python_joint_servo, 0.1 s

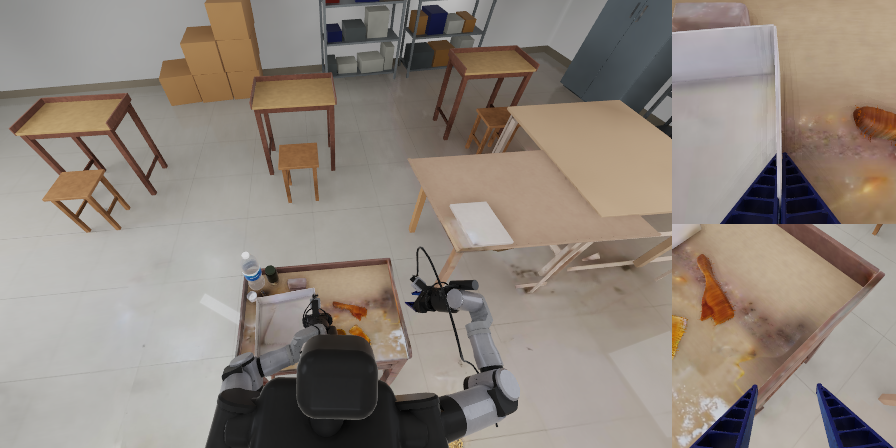R joints -28 -62 10 -81 -92 67 -142, 467 -321 144, 41 52 -75, 79 -61 0, 51. L joints -37 21 -57 -96 -9 82 13, 444 75 27, 70 11 -70, 13 -99 -2, 4. Camera -55 -30 1303, 62 2 -78, 1 -100 -1
right.servo_j([-0.487, -1.084, 0.173, -1.413, -1.608, 1.169, -2.479])
right.gripper.move(0.051)
left.servo_j([-0.645, 0.375, -0.992, -1.672, -0.155, 1.433, 0.220])
left.gripper.move(0.004)

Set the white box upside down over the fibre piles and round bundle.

right.gripper.move(0.052)
left.servo_j([-0.644, 0.407, -0.959, -1.762, -0.121, 1.463, 0.233])
left.gripper.move(0.000)
